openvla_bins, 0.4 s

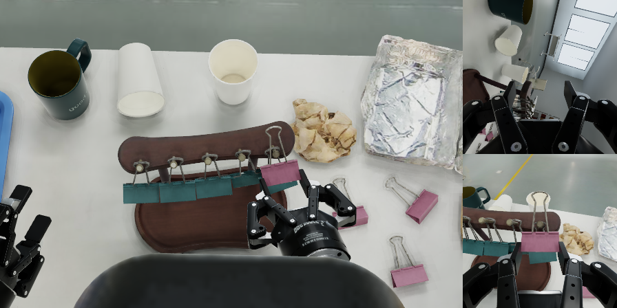R 69 39 1000, -22 -60 77, 97 -21 11, 50. L -255 67 975, 33 -78 53, -15 -60 -79, 67. Camera 1149, 0 -35 -94

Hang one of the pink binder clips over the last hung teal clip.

128 131 142 128 128 128 25 128 128 128 128 128 128 195
